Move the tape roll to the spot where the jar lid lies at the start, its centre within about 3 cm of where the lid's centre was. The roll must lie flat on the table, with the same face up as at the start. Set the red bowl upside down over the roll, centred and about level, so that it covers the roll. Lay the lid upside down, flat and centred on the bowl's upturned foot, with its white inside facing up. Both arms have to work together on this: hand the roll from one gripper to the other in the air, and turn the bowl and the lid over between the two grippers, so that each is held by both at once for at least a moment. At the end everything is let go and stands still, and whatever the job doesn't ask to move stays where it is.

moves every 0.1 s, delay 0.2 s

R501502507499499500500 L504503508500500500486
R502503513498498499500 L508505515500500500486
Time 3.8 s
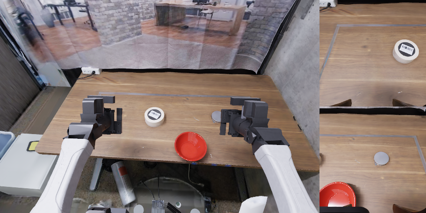C548 R576648351502565576600499497074 L450649353501567574600501498074

R503508524497497499500 L513510527501500500495
R504514532495495499500 L519515536501500500505
R505519535494494498500 L521517540
R506521538493493498500 L522517540503499500500
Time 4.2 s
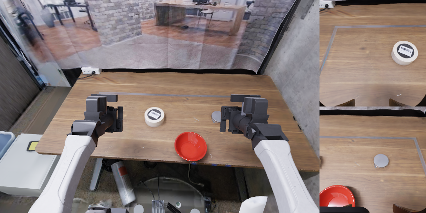C548 R577648357502566575600499498074 L453652359502568574600501496059

R506522539494493498500 L522515539504498500500
R507523540494492499500 L523515539505498500500
R505520529495493499500 L517511531504498500500
R505523527495493499500 L519512529504498499500
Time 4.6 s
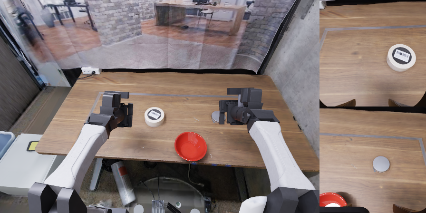C548 R580654369499571571600498502074 L462658369503567574600502494059

R505525528495493499500 L521514529504497499500
R506528531495493499500 L525516530504498499500
R508533531495493499500 L529521530503498499500
R509536528494493500500 L529524528503498499500
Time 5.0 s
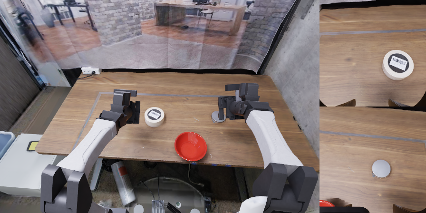C548 R583659378496573568600498507074 L469662377504565576600502494059

R509535528495493500500 L530524529503498499500
R506526521497494500500 L522517523503498499500
R506529520496494500500 L522517521503498499500
R506533521496493500500 L523518519504497499500
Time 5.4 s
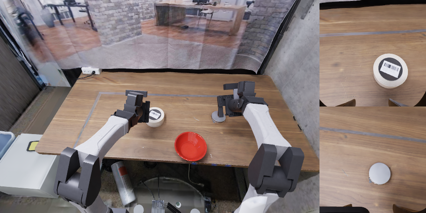C548 R587668387494576565599499511074 L478670384505564576600501493059

R509538526496493500500 L528522521504498499500
R508538518495494500500 L525521516
R507537513495494501500 L518518512
R505531512496494501500 L511511510502497499500
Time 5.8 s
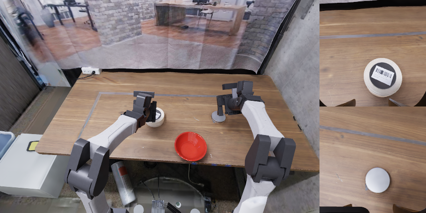C548 R589676394491578563599499515074 L486675388506562578600501492059

R504526513497495501500 L508508510502497499500
R504525511497495501500 L508509508
R503525507496496500500 L508511506
R503523504496496500500 L507512504
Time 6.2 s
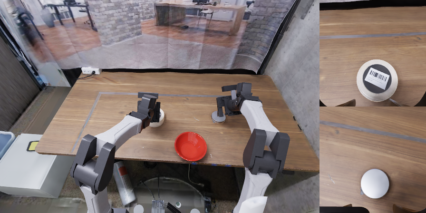C548 R591682397488578561598500518074 L489676390505560580600500493059

R502522503496497501500 L505511503
R502522502496497501500 L504509502
R502522502496497501500 L503508502
R502523501496497501500 L503508502
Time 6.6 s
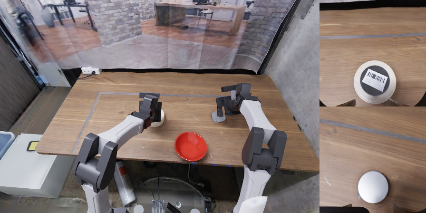C548 R592685400487579560598500520074 L490677391505560580600500493059

R502522501496497501500 L503508501
R501519499496498501500 L502509501
R501516499497498501500 L502510501
R500515498497498500500 L502510501
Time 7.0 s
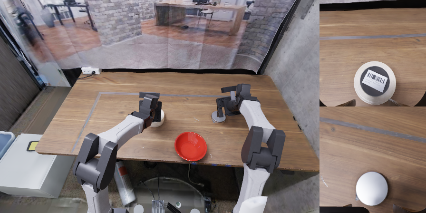C548 R593687401487579560598501521074 L490677391505560580600500494059

R499514498497498500500 L502510501
R500514498497498500500 L502510501
R500514498497498501500 L502509500
R499515498497498501500 L502505500
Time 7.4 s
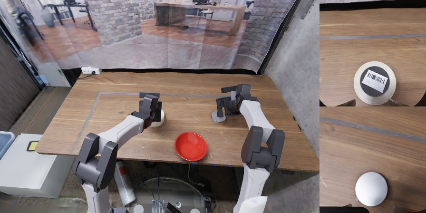C548 R593687400487579560598501521074 L490678391505560580600500494059

R499514498497498501500
R500514498497499500500
R500514498497499500500
R500514498497499500500
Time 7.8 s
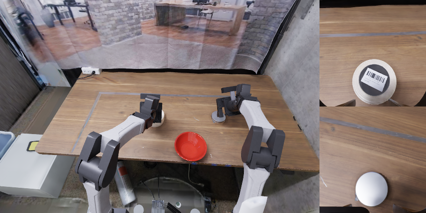C548 R593687401486579560598501521074 L490679391504561579600500495059

R500514498497499500500
R500514498497499500500
R500514498497499500500
R500511498
R500506498
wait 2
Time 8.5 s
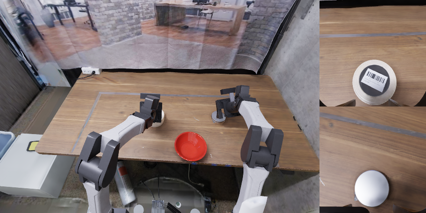C548 R593691400486581557598501522074 L490679391504561579600500495059

hold
R498502504500500500460 L501501510
R497504510500500500460 L502502521499501500500
R495508517500500501460 L502505533498501501500
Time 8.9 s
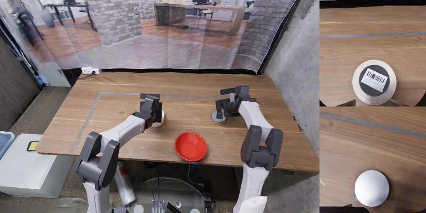C548 R593691400486581557597501522061 L491679392504561579600500495059

R494511520499500501461 L499508537496501501500
R493511515498500501482 L497511530494501502500
R492510507 L493514529492501502500
R491509501 L492515529491502503500
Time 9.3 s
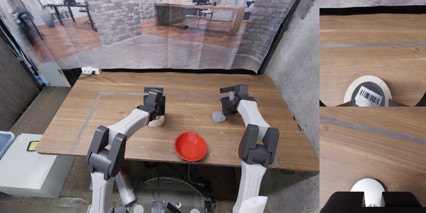C548 R594694407486579559597500522000 L495678406505558581600498495059

R492508500 L494516531491502503500
R493509502 L494520531491502503500
R494511502 L493524529491502503500
R494509502 L493524518490502503500
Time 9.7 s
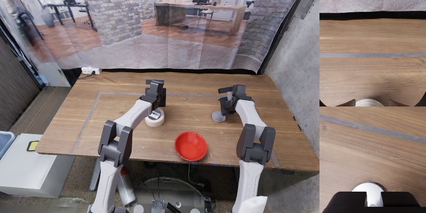C548 R593696408485580558597501523000 L496678420504558581600498496059

R495508502 L492529509494502503500
R495506503 L493531504497502502500
R495505503 L494533498498502501500
R495505502 L494532497498502501500
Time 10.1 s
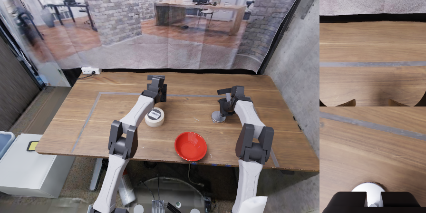C548 R593699408485581557597501523000 L497683427504560580600499496059

R495505501 L494523489
R495505501 L494510484
R495505501 L495498474
R495505500 L495484467500501499500
